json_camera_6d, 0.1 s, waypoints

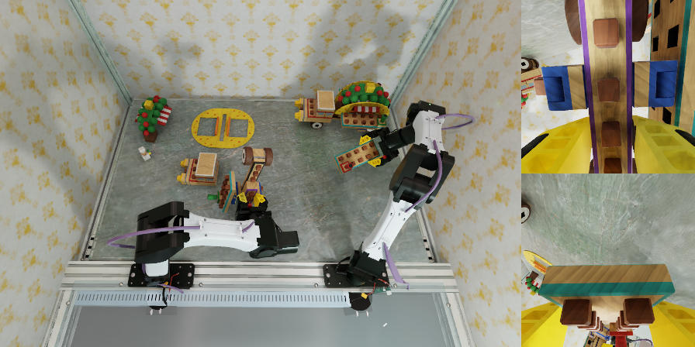R 369 -75 993, -59 30 75, 40 91 -5, 63. L -34 69 859, -18 -71 68, -96 -3 -28, 31. Camera 954, 1 -49 -87
{"right": {"position": [0.369, -0.075, 0.993], "rotation": [0.699, -0.274, 0.661, 0.403, 0.914, -0.047], "gripper": 0.063}, "left": {"position": [-0.034, 0.069, 0.859], "rotation": [-0.221, 0.703, 0.676, -0.959, -0.028, -0.284], "gripper": 0.031}}

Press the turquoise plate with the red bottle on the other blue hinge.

{"right": {"position": [0.328, -0.075, 0.964], "rotation": [0.510, -0.564, 0.649, 0.545, 0.796, 0.264], "gripper": 0.022}, "left": {"position": [-0.039, 0.069, 0.856], "rotation": [-0.234, 0.720, 0.653, -0.954, -0.041, -0.297], "gripper": 0.000}}
